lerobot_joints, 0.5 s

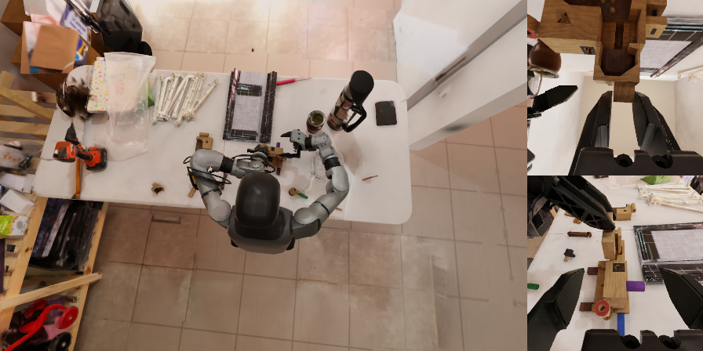R joints -72 -51 57 31 53 -2 71, 324 -48 158, -2 89 -45, 100 0 -5, 81. L joints -103 50 -99 -37 56 23 -81, 307 36 170, 77 -3 -64, 1 100 -3, 20. Camera -8 -13 1044, 21 3 -98, 12 -99 -1
{"right_j1.pos": -72.1, "right_j2.pos": -51.3, "right_j3.pos": 57.4, "right_j4.pos": 31.0, "right_j5.pos": 52.7, "right_j6.pos": -1.9, "right_j7.pos": 70.9, "right_grip.pos": 99, "left_j1.pos": -103.2, "left_j2.pos": 49.8, "left_j3.pos": -99.4, "left_j4.pos": -37.2, "left_j5.pos": 56.5, "left_j6.pos": 22.6, "left_j7.pos": -80.6, "left_grip.pos": 24}

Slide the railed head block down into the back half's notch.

{"right_j1.pos": -72.1, "right_j2.pos": -51.3, "right_j3.pos": 57.4, "right_j4.pos": 31.0, "right_j5.pos": 52.7, "right_j6.pos": -1.9, "right_j7.pos": 70.9, "right_grip.pos": 99, "left_j1.pos": -105.2, "left_j2.pos": 48.5, "left_j3.pos": -105.1, "left_j4.pos": -36.5, "left_j5.pos": 56.7, "left_j6.pos": 26.8, "left_j7.pos": -78.0, "left_grip.pos": 6}
